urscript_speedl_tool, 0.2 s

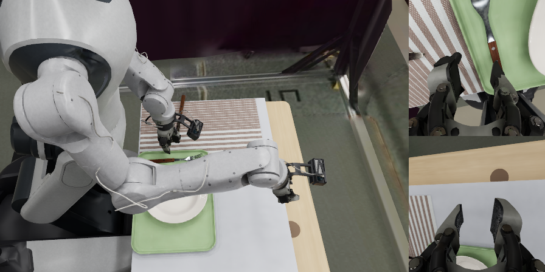R 256 1014 548, 45 87 18, 0 20 -98, 40. L -113 1146 797, 8 99 -6, -23 -4 -97, 37. Camera 1202, 1 81 59, 100 -1 0

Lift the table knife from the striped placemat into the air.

speedl(in_tool([-0.059, -0.062, 0.004, 0.20, -0.23, 0.66]), a=5) # right
rq_move(179) # right
speedl(in_tool([-0.010, -0.120, -0.010, -0.19, 0.13, 0.65]), a=5) # left
rq_move(174) # left
